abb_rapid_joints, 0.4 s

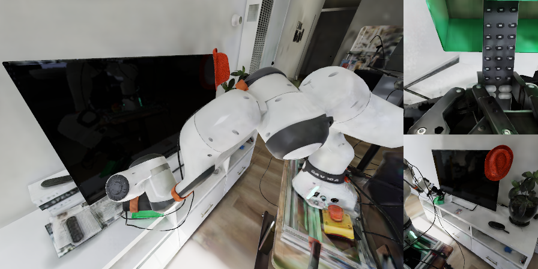R joints 58 67 -30 -80 -24 132 118, 644 279 95, 38 -58 -72, 83 56 0, 36. Camera 199 598 678, 41 -74 -53, -86 -50 3
MoveAbsJ [57.8,66.6,-30.1,-79.7,-23.6,131.5,117.8], vmax, fine, tool0;
g_MoveTo 36.2;

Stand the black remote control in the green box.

MoveAbsJ [56.2,66.6,-28.7,-79.7,-22.9,133.1,116.9], vmax, fine, tool0;
g_MoveTo 0.1;
